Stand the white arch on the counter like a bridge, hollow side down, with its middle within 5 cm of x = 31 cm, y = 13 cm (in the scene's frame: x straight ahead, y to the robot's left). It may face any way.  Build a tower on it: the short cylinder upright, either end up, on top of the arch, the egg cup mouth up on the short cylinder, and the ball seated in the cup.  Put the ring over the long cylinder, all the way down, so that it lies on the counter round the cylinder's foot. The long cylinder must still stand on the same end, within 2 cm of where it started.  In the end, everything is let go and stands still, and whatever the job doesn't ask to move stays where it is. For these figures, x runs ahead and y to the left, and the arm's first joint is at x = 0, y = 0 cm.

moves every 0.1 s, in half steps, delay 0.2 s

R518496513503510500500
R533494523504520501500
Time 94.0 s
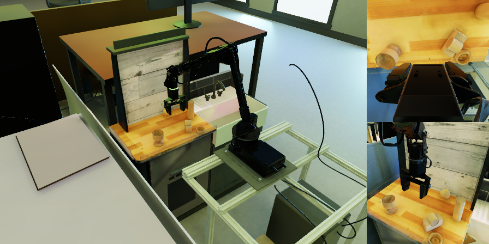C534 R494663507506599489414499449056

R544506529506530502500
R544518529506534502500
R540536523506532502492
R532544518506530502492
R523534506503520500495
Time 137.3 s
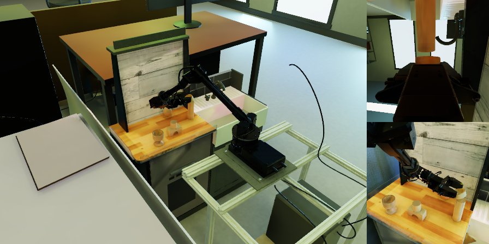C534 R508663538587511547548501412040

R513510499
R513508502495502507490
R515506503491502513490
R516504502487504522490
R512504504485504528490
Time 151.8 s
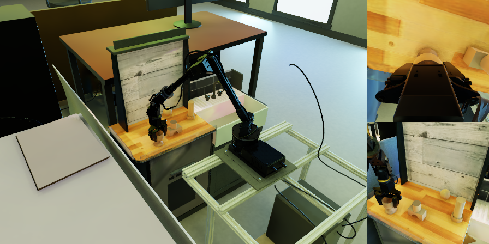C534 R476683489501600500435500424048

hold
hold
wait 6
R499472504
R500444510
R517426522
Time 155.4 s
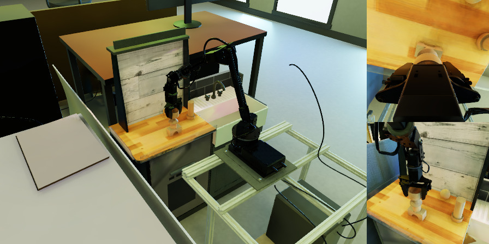C534 R492668508500600500435500424048

hold
hold
R498498499500500500514
R498496499500500500509
R499492502500500500507
R499490502
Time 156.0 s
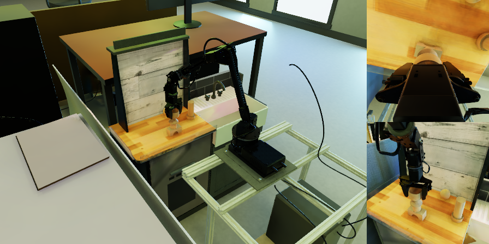C534 R492668508500600500435500424055

R498466499505504503500
R502446497508506506500
R493434527513508509500
R484434560515512513500
R481466575515512513500
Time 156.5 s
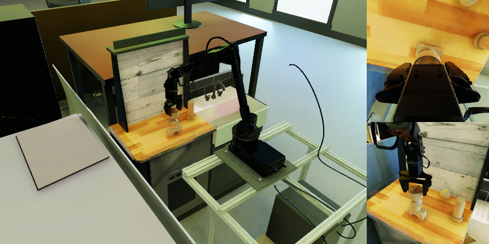C534 R491662509497600503433500426055

R480492579516512512500
R483508572513510509500
R485522570511510508500
R483524572511510508500
R485522566511510508500
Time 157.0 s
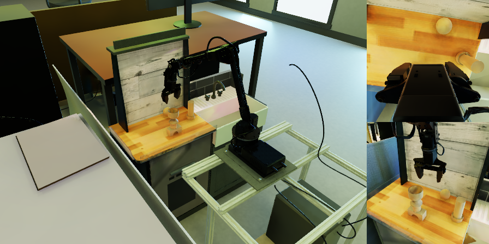C534 R487659526487598514426500432055

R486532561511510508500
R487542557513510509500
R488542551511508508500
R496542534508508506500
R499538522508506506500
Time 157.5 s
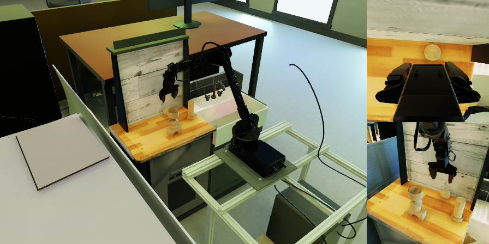C534 R483668540481595524422500438055

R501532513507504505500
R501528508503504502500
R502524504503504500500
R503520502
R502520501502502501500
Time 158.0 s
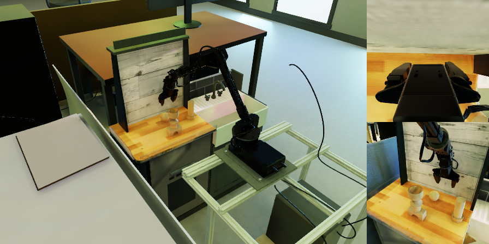C534 R482674545477592531419500442055

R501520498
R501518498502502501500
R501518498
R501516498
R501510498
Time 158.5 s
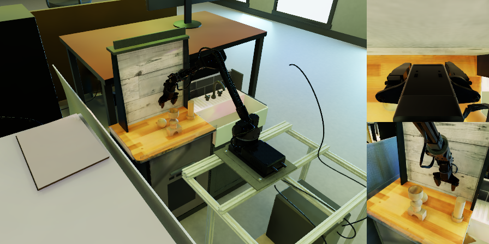C534 R481677545476591533418499443055

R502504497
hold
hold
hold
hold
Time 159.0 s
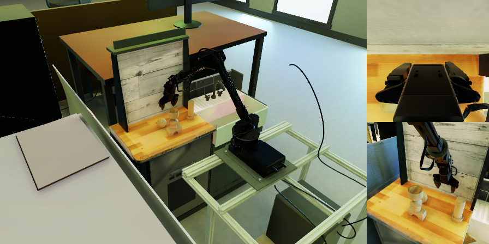C534 R482679545476591533418499443055

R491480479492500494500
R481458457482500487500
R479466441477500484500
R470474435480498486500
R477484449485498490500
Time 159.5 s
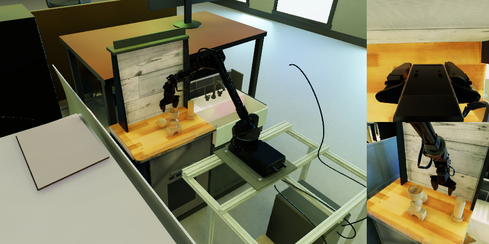C534 R482677536488597520417501445055

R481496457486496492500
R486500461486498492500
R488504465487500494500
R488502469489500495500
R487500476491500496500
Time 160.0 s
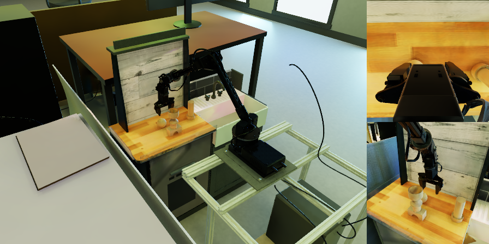C534 R479677526495600508418501443055

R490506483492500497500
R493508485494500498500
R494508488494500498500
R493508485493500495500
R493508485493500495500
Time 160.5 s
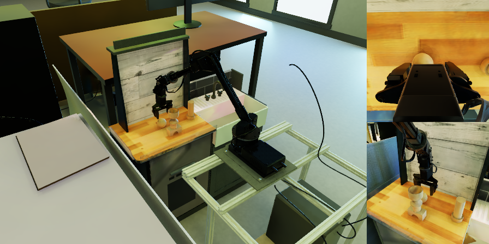C534 R478679523498600504418500443055

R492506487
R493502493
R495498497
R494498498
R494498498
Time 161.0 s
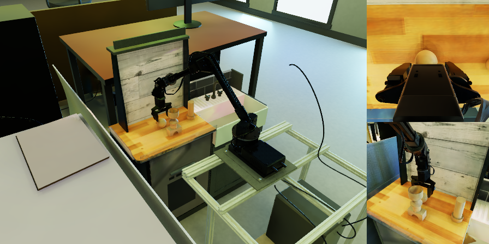C534 R478680521500600501418501443055

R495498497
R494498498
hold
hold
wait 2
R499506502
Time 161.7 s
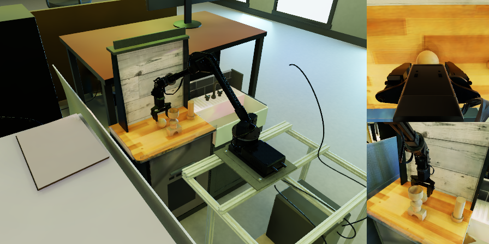C534 R477680521500600501418500443055

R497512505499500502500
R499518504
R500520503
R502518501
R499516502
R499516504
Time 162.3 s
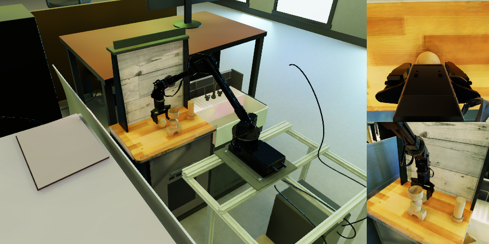C534 R477684520501600499417500444055

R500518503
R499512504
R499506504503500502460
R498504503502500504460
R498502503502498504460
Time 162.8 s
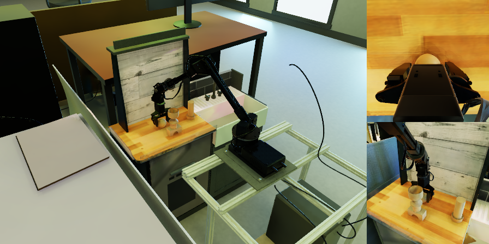C534 R477687520501600499417500444042

R502502501502498501461
R503502502502498501461
R500500503502498501461
R502500501
hold
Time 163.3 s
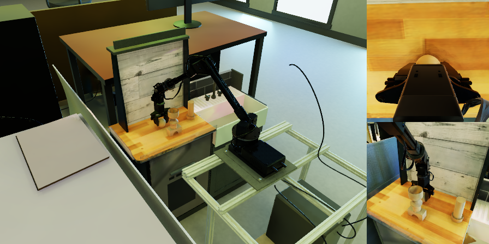C534 R476687521499600500417499444041

hold
hold
hold
R500470500
R499440502
R498414503
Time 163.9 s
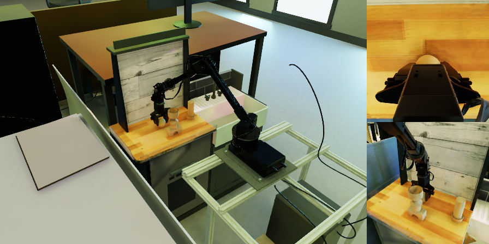C534 R476687521498600500418499443041

R495394507503500500490
R505398496
R511402491
R532410476
R548422463
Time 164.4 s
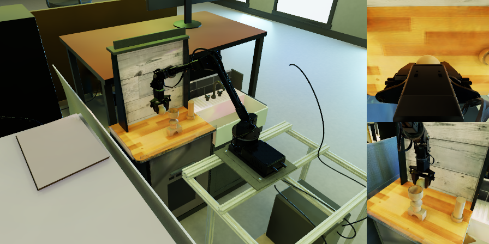C534 R477665520499600500418499443041

R553450459500500497490
R547472465
R531488478
R523502485
R520510485
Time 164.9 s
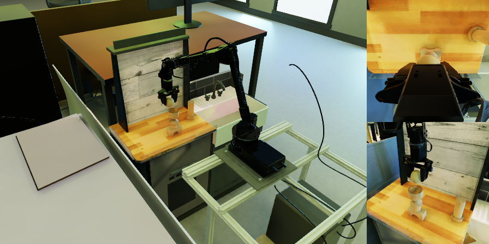C534 R488655511501600499418500443041

R515508489
R506510495
R503514500
R503514500
R501514498
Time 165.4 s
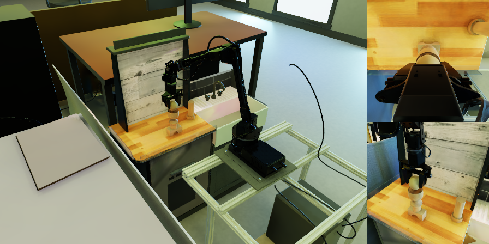C534 R491658509500600500418500443041

R501510498
R503512500
R503516500
R503518500
R502514497
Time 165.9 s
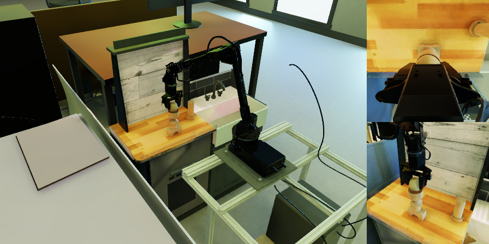C534 R491660510499600501418499443041

R502508497
hold
hold
hold
hold
hold
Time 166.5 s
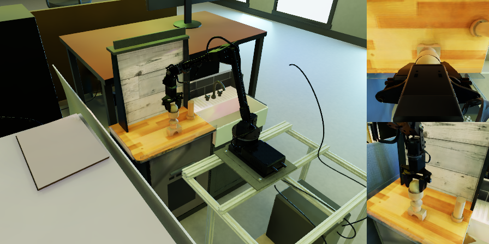C534 R491661509499600500418500443041

hold
R499498502500502500515
R499494502500502500515
R499490502500500500513
R498486503
R495472504
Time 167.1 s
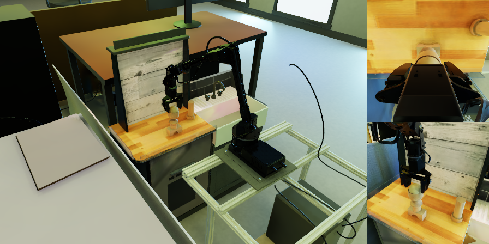C534 R491661509500600500418500443054

R498458503
R503440502
R507426497
R513436495
R519454491
